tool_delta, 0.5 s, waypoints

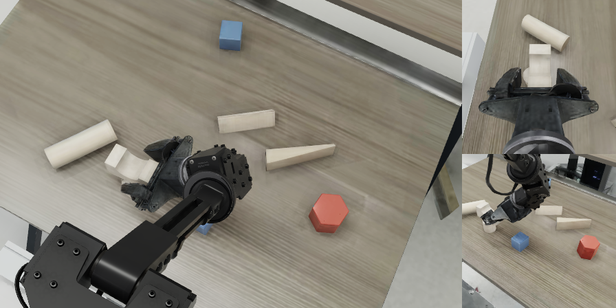R -103 709 262, -66 71 27, 42 5 90, 47. Camera 761, 0 93 37, 100 0 0

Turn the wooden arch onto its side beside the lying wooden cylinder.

R500500500500500499453
